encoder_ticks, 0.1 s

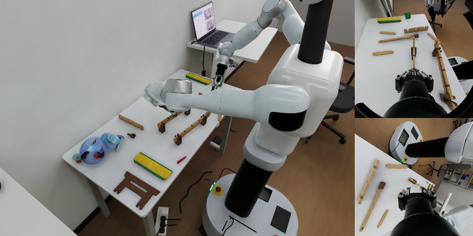R joints 52 42 -133 81 -72 25 55, 425 -241 165, -7 72 -69, -44 60 67, 47. L joints -20 -80 91 -46 -54 1 53, 574 -43 66, -10 -49 -87, -98 20 0, 10. Camera -2 800 962, 41 -62 -67, -84 -55 0
2638,2531,530,2965,1231,2334,2677,47,1824,1137,3080,1529,1434,2061,2652,10

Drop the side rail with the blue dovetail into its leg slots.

2638,2531,530,2965,1231,2334,2677,48,1834,1131,3082,1543,1438,2054,2650,0
